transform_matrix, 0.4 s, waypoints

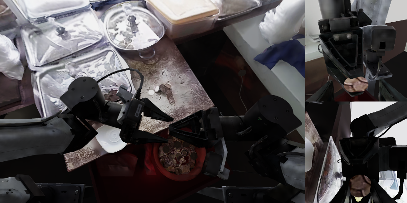R 159 -48 190, -3 100 -4, 6 4 100, 23. L 163 -25 189, -26 -97 -2, -97 26 3, 50. Camera 56 -2 566, 42 1 -91, 2 -100 -1
right matrix: -0.998 0.056 -0.030 0.159 -0.028 0.040 0.999 -0.048 0.057 0.998 -0.038 0.190; gripper: 0.023
left matrix: 0.026 -0.966 -0.257 0.163 -0.027 0.256 -0.966 -0.025 0.999 0.032 -0.019 0.189; gripper: 0.050

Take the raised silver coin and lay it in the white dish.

right matrix: -0.999 0.035 -0.020 0.162 -0.019 0.031 0.999 -0.047 0.036 0.999 -0.030 0.195; gripper: 0.018
left matrix: 0.015 -0.966 -0.257 0.166 -0.008 0.256 -0.967 -0.027 1.000 0.017 -0.004 0.196
